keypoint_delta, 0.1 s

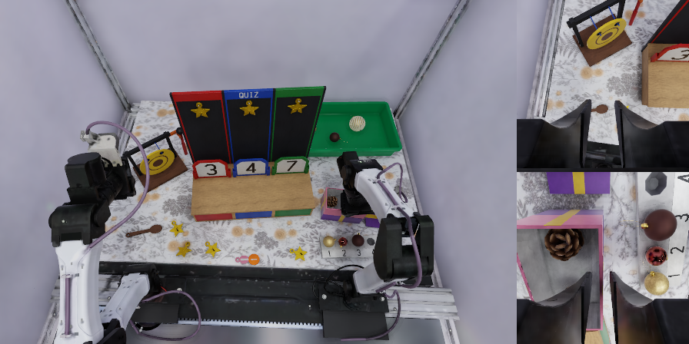R 300 911 390, 37 93 -4, -12 1 -99, 22. L -344 696 387, -9 58 81, 99 1 10, 28. Camera 999, 0 86 51, 100 -1 0

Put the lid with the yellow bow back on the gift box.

R500498498500499507499500498 L500500500500500500500500501
